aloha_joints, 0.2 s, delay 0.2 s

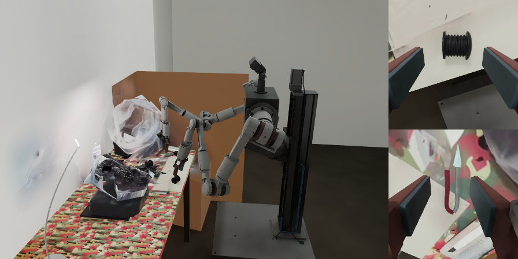R joints 155 -85 -111 -63 26 123 -13, 632 -228 57, 1 1 -100, 55 -84 0, 41. L joints -113 -98 147 -121 -5 127 -43, 490 113 72, 28 -9 -96, -32 -95 -1, 61. Torso joints 430. Base. Head 0 46. Camera 188 1812 955, 11 -93 -34, -99 -12 0
[-1.979, -1.714, 2.568, -2.113, -0.092, 2.224, -0.748, 0.77, 2.706, -1.484, -1.938, -1.105, 0.450, 2.152, -0.234, 0.52, 0.430, 0.000, 0.000, 0.000, 0.000, 0.798]

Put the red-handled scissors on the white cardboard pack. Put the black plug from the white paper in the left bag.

[-1.940, -1.679, 2.570, -2.047, -0.086, 2.096, -0.723, 0.80, 2.640, -1.464, -1.941, -1.144, 0.450, 2.130, -0.240, 0.54, 0.430, 0.000, 0.000, 0.000, 0.000, 0.797]
